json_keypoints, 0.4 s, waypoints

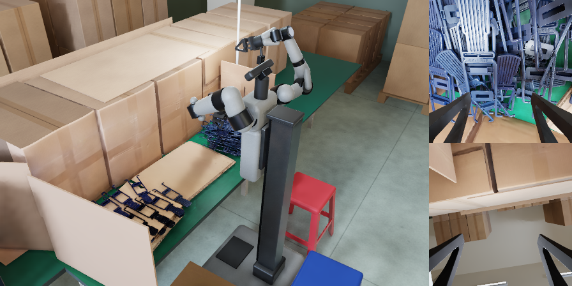R 285 -304 588, 88 6 -46, 2 98 18, 89. L 368 -260 128, 3 -22 -97, -20 95 -23, 73. Camera -720 1282 1277, 49 -66 -56, -80 -60 0
{"right": {"points": [178.9, -311.9, 644.1, 283.7, -357.9, 578.7, 286.1, -250.4, 598.2]}, "left": {"points": [364.4, -232.9, 244.5, 359.3, -215.3, 117.0, 377.6, -304.2, 138.1]}}

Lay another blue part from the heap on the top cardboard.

{"right": {"points": [179.5, -311.9, 645.2, 283.7, -357.9, 578.8, 286.4, -250.5, 598.4]}, "left": {"points": [364.6, -275.8, 234.2, 358.4, -258.0, 106.6, 375.8, -348.4, 128.2]}}
